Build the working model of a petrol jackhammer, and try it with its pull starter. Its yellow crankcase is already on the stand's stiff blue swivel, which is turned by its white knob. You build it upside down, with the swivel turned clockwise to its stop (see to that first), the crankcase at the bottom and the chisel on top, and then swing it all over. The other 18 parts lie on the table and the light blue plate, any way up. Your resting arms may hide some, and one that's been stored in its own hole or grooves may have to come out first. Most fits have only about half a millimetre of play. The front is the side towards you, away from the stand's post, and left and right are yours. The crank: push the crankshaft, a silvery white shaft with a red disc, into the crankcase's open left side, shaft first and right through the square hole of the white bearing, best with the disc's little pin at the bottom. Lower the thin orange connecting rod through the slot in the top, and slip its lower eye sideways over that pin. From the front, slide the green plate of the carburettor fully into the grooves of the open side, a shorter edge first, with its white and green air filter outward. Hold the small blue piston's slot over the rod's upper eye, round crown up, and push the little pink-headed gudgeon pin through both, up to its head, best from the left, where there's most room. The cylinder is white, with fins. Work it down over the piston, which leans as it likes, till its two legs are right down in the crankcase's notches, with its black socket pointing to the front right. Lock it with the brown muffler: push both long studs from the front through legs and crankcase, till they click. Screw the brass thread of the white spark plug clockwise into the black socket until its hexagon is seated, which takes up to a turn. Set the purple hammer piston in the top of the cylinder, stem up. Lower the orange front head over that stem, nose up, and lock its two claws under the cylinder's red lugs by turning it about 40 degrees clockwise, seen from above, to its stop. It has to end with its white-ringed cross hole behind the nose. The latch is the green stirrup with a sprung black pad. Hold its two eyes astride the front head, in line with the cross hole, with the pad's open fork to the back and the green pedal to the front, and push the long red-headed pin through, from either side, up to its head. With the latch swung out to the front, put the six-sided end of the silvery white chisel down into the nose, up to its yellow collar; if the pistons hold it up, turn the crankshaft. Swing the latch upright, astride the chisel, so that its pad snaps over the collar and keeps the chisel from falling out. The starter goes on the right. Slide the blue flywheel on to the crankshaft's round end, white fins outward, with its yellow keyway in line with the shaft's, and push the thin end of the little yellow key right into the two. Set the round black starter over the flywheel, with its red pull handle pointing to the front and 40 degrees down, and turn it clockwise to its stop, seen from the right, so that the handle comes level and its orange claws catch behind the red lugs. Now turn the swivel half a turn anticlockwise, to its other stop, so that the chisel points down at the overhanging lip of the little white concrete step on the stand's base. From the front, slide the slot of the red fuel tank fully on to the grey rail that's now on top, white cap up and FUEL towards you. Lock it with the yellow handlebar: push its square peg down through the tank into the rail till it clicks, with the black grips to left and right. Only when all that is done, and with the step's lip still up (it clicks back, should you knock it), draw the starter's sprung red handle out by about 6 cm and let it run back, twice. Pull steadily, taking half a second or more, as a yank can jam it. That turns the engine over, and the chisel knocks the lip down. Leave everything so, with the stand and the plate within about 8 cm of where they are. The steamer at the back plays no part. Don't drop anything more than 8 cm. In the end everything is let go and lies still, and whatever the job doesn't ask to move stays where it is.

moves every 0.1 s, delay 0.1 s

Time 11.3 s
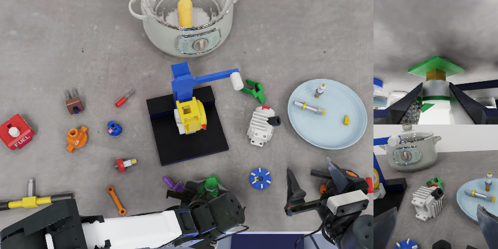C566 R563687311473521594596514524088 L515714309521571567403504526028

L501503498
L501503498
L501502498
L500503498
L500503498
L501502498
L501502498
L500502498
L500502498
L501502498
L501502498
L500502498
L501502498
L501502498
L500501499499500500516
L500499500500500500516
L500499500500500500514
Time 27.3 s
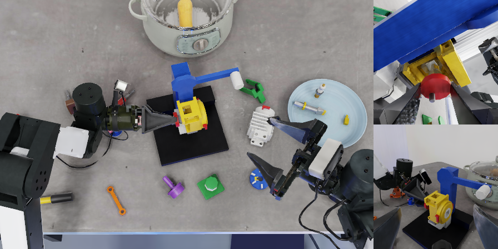C566 R534664317421513560561503579080 L494696340600503500502412453034

L500502500
L500503500
L500502500
L500502501
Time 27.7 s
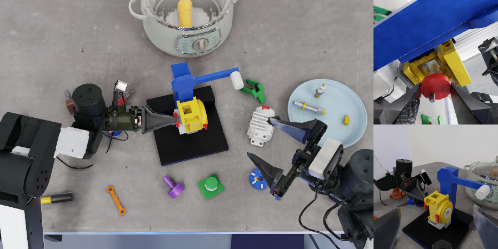C566 R534664317421513560561503579080 L494696340600502500502411454034

hold
hold
hold
hold
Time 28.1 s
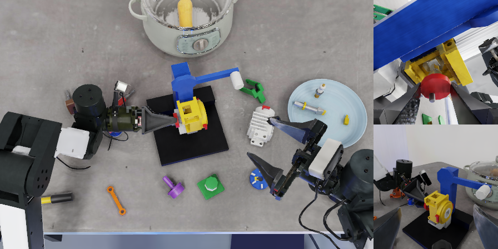C566 R534664317421513560561503579080 L494696340600502500502411454034

L500499501500499501490
L501499501
L503499501
L504499500
L504499500
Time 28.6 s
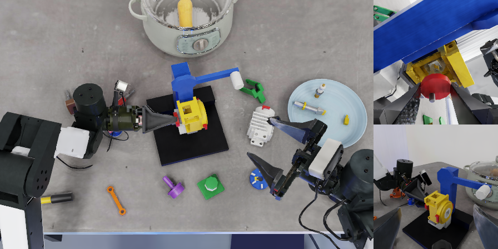C566 R534664317421513560561503579080 L495696341600503501503411455034

L504499500
L503499500
hold
hold
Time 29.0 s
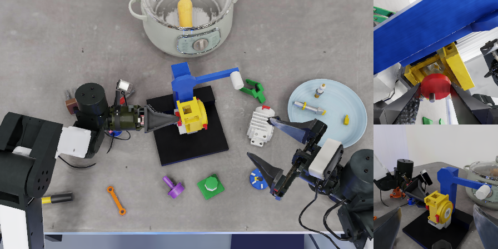C566 R534664317421513560561503579080 L495696341600503501503411454034

hold
hold
hold
L503500501
L505499502
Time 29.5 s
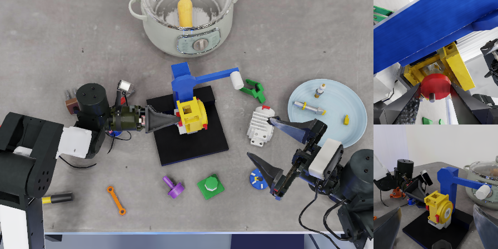C566 R534664317421513560561503579080 L496696341600503501503411455034

L507499502
L508499502
L506499502
L504499502
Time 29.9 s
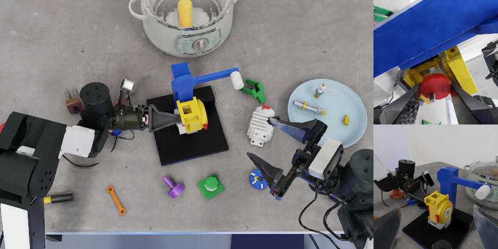C566 R534664317421513560561503579080 L498696341600503501503411455034

L500500500500500500490
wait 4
L500499501
L498499500
L497499499
L497500500
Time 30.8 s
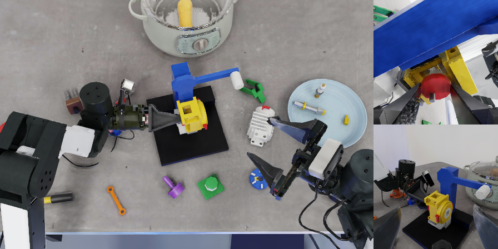C566 R534664317421513560561503579080 L497696341600503501503411455034

L497500500
L498499500
L498499500
L498499500
L498500500
L498500500
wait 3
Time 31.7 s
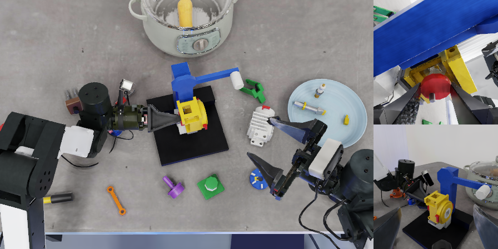C566 R534664317421513560561503579080 L497696341600504501504411455034

hold
L503500500501500500490
L506500501
L508500501
L506500502
L504499501
L500500500
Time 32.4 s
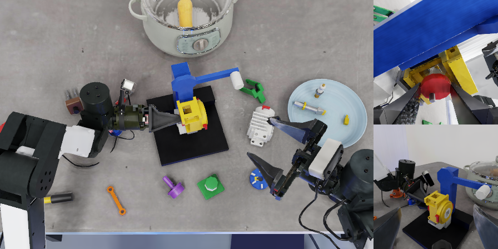C566 R534664317421513560561503579080 L498696341600504501503411455034

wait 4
L503499501
L506499502
L508498503500499500490
L508498502
L508498502
L508498502
L508498502
L508498502
L507498502
L508498502
L508498502
L505499502
L502499501
L500500501
L499499500
L498499500
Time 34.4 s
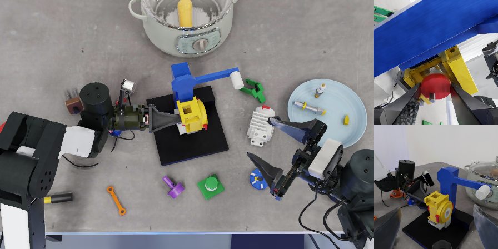C566 R534664317421513560561503579080 L498696341600504501504411455034

hold
hold
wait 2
L502499502499500501490
L505499502
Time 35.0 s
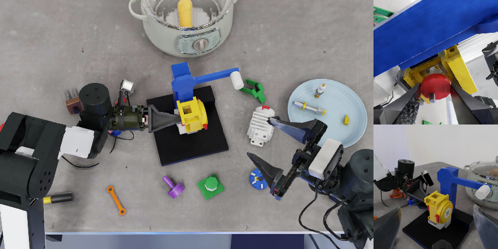C566 R534664317421513560561503579080 L497696341600504502504411455034

L505500501
L505500501
L500500500
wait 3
L504499501
L506499501501500500490
L509498501
L509498501
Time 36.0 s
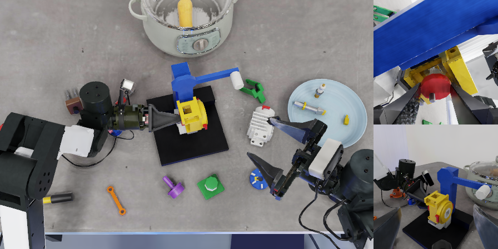C566 R534664317421513560561503579080 L497696341600504501504411455034

L508498501
L508498501
L508498501
L508498501
L508498501
L508498501
L508498501
L508498501509499502490
L507498501516499503490
L507499501520498504490
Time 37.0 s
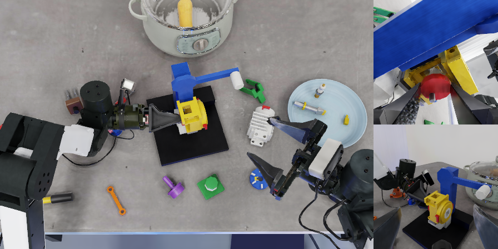C566 R534664317421513560561503579080 L497696342600506501506414449033

L506499501522498505490
L505499501522499505490
L504500501522499505490
L503500501523499504490
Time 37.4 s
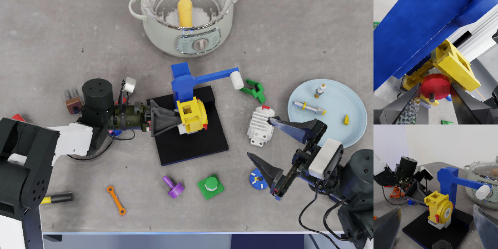C566 R534664317421513560561503579080 L498696342599511505511428432033

L502500501523499505490
L502500501515499503490
L501500501506500501490
hold
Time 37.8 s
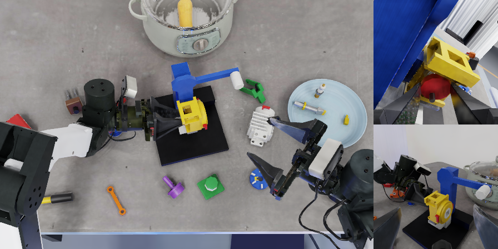C566 R534664317421513560561503579080 L498696342599515508515445418033

hold
hold
L501500501500500500514
L500500501500500500505
hold
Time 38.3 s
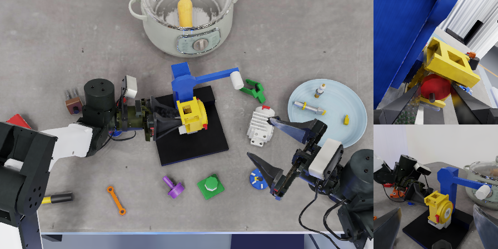C566 R534664317421513560561503579080 L498696342598515509516446418041

L501499498
L497500498
L494500498
L492500497
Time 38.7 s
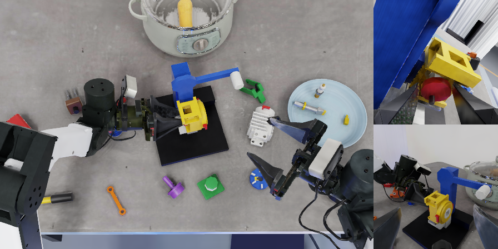C566 R534664317421513560561503579080 L498696342599515508515446417038

L494500498
L496500498500497497500
L498499498500494494500
L498497501501492493500
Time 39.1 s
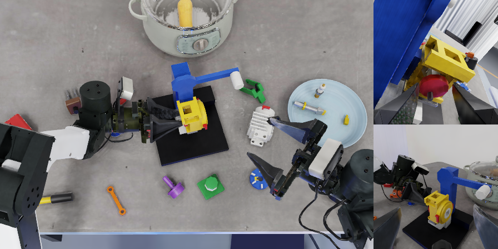C566 R534664317421513560561503579080 L497695341599512510515446417038

L500497502500492492500
L499498502500494495500
L499500501499497498500
L499501502
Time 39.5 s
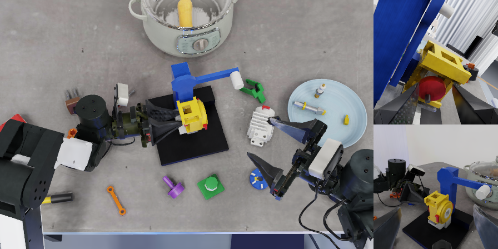C566 R534664317421513560561503579080 L497694341599504516516447417038

L499502501
L499503501
L499503501
L499502501
L499502501
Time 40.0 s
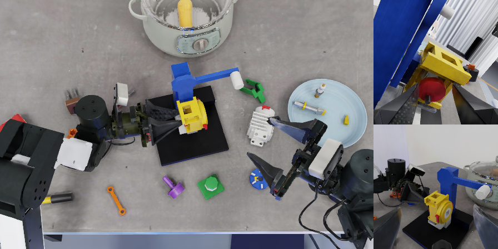C566 R534664317421513560561503579080 L497694341598504517516447417038

hold
hold
hold
L500500500500500500462
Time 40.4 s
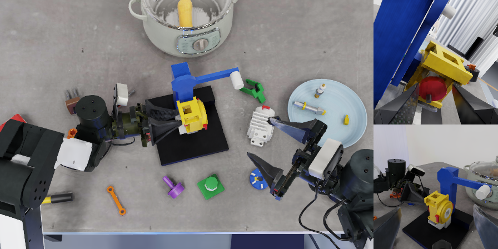C566 R534664317421513560561503579080 L496694341598504517517446417038

L500500500500500500462
L503500500500500500476
L506500501
L509500501
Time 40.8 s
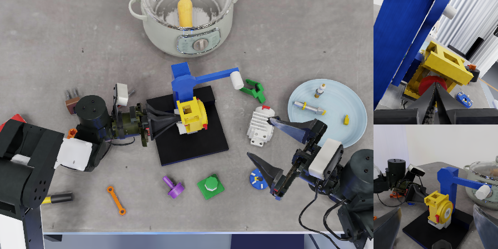C566 R534664317421513560561503579080 L497694342598504518517446417000

L509501501
L509500501
L509500502
L509500501
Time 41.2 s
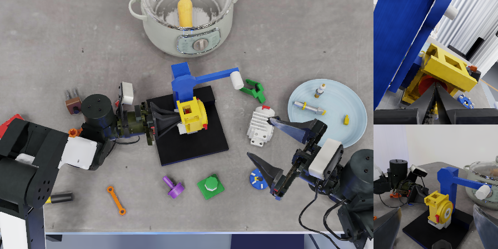C566 R534664317421513560561503579080 L500694342598504518517446417000

L509501501
L509500501499499500500
L506500501
L504500500
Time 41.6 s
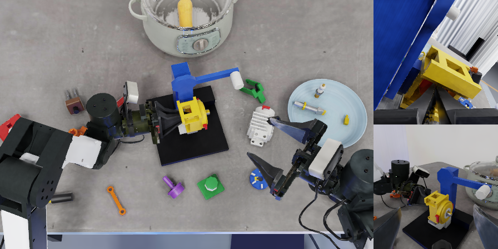C566 R534664317421513560561503579080 L502695343598504518517445418000

L504500500
L504500500
L504500500
L504500500
L500500500
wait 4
L487499494496499501500
L474499489493498502500
L469499480481495505500
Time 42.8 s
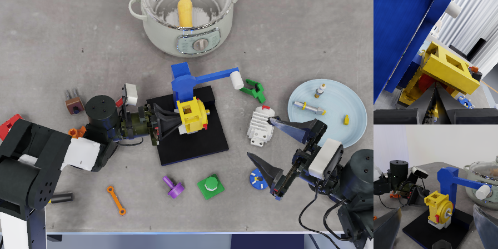C566 R534664317421513560561503579080 L499695340598507519519442421000

L470502475471491508500
L481509476466489510500
L488517480464488512500
L494521482464487514537
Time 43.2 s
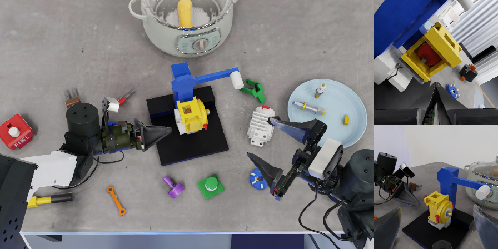C566 R534664317421513560561503579080 L491696333594523526534423446000

L497522482465486515537
L497522481466485518528
L495520480468485520508
L490517475470485522500
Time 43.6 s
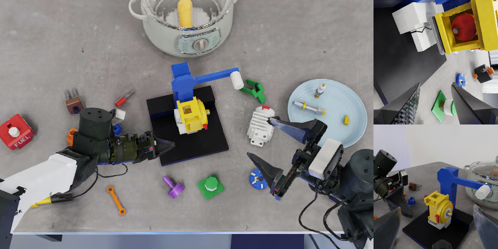C566 R534664317421513560561503579080 L490703326582552525556418489036

L485516470471484524500
L477511464474484527500
L471507461476485529500
L463500458479485531500
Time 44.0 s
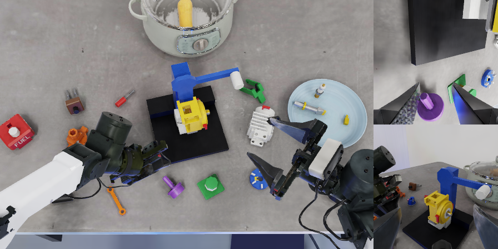C566 R534664317421513560561503579080 L485708314557580516576441526037

L457495456482486533500
L452489457486487533500
L448486459489489533500
L459500470493492524500
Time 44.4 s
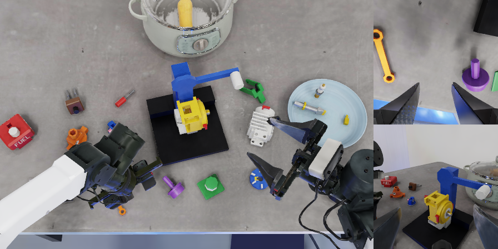C566 R534664317421513560561503579080 L470705297515599502586486548037

L471515480496494516500
L485514491499497508500
L494504498500498503500
L499499502
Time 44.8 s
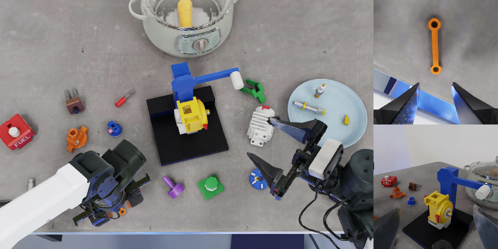C566 R534664317421513560561503579080 L463708292502600498586499552037

L499498501
L498498500
L498498500
L498499500
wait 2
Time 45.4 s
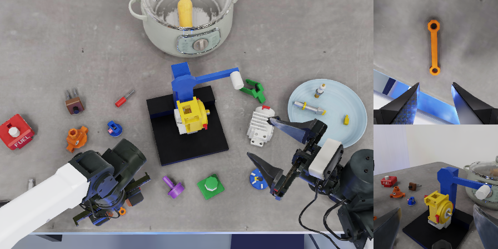C566 R534664317421513560561503579080 L463708292502600498585499553037

hold
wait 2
L500508501
L500515501501499500500
L500518501
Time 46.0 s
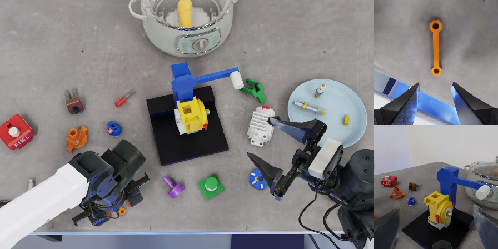C566 R534664317421513560561503579080 L462711292501600498585500553037

L501512502
L502510502
L502509502
L501510501
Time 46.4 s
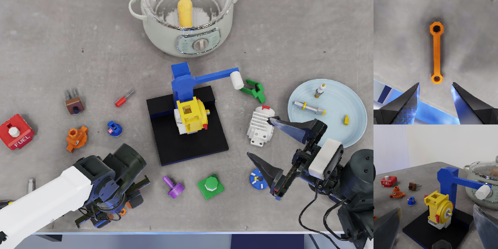C566 R534664317421513560561503579080 L462715292501600499584500554037

L501509501
L500507501
L501507501
L501508501
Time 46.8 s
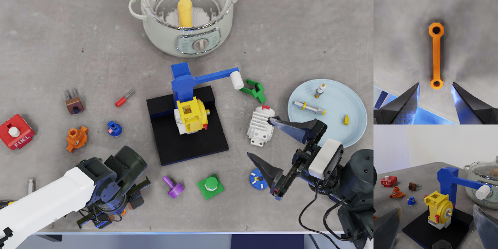C566 R534664317421513560561503579080 L462717292501600499584499554037

L501507501
L501504501
hold
L500501500501500500463
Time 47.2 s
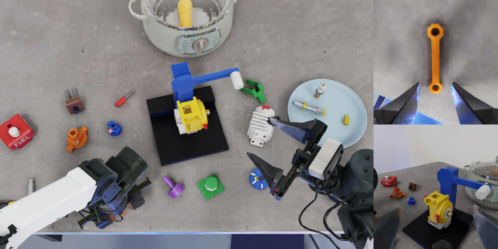C566 R534664317421513560561503579080 L463718292502600499584499554037

L500501500501500500463
L500501500500500500477
L501500500500500500487
L501500500500500500487
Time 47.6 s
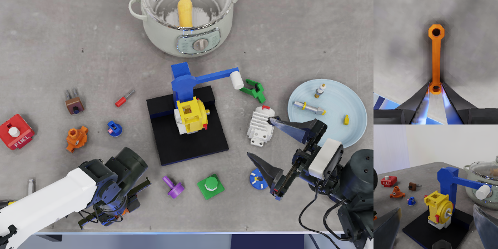C566 R534664317421513560561503579080 L463719292501600500584499554014

L500500499500500500487
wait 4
R488496504489501501460 L502486501501502499490
R476491508478501503460 L504471502502504497490
R463491506467503501460 L516467506508513491490
R456496501460505498473 L527473507513522486490
